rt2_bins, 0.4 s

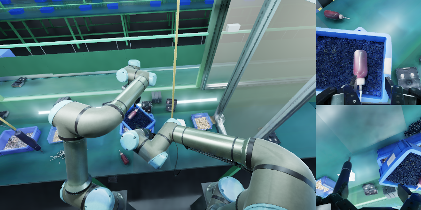R 330 55 236, 56 -24 -79, 47 88 6, 88. L 607 185 199, -27 19 -95, 69 72 -5, 54. Camera -117 27 999, 66 -3 -75, -8 -100 -3

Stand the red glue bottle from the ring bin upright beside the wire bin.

0 112 66 191 127 138 158 0 125 116 123 166 156 139 98
